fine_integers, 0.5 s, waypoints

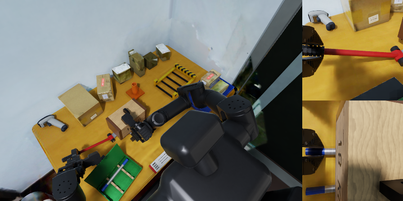R 380 -11 20, 34 3 -94, 6 -100 -1, 16. L 487 299 104, 69 -10 -72, -67 28 -69, 24. Camera 21 188 1002, 41 -38 -83, -68 -73 0
37979,-1115,2036,-30787,-889,-5339,1595,48699,29886,10368,-14529,20238,-6983,2375

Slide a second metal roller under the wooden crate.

38149,-1330,2072,-30829,-858,-5373,0,47451,29136,9368,-14696,20703,-6724,0
